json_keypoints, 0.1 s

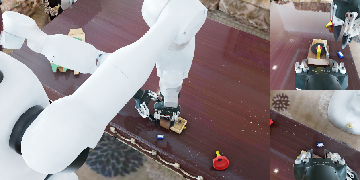R 424 -240 61, -10 -2 -99, -43 90 3, 38. L 487 -192 15, 10 -76 -64, -99 -13 0, 69. Camera -165 -493 1064, 52 34 -78, 54 -84 0
{"right": {"points": [436.1, -237.6, 180.8, 436.2, -266.2, 60.7, 411.1, -214.0, 62.2]}, "left": {"points": [474.7, -101.0, 92.5, 442.4, -198.0, 15.3, 530.9, -186.0, 15.0]}}

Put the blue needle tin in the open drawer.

{"right": {"points": [431.1, -231.0, 177.4, 430.3, -262.2, 57.9, 403.3, -210.6, 58.8]}, "left": {"points": [474.5, -101.2, 92.6, 463.4, -195.1, 15.2, 509.9, -188.8, 15.0]}}
